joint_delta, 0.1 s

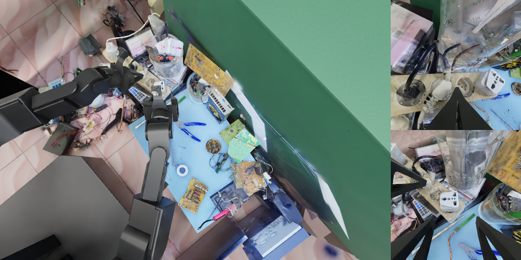R joints -44 -7 36 -61 -24 16 48, 578 141 190, 50 63 -60, 78 -62 0, 61. L joints 32 -33 -31 87 57 29 -46, 574 261 168, 73 -17 -66, 4 -95 30, 0. Camera 505 -105 933, 11 12 -99, 74 -67 0

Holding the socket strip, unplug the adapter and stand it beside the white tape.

R488481511540503507477499 L498506501489506495503500
